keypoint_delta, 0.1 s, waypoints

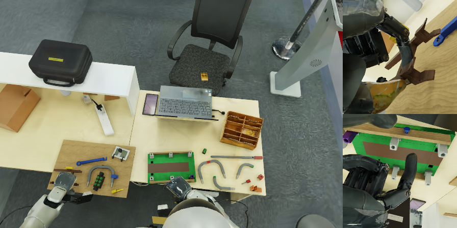R -4 1169 171, -41 91 4, -59 -30 75, 36, tips 26 107 127, 18 148 136, 2 107 74, -19 110 78, -39 109 74. L -512 1258 226, -37 93 2, -6 0 -100, 10, tips 56 -119 110, 55 -136 127, 28 -105 68, 7 -114 72, -12 -119 68. Camera 1320, 1 89 46, 100 -1 0

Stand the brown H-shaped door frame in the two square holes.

R500500499503503498497499506t500500500i500499500r500500500 L500500500500500510499500490r500500500
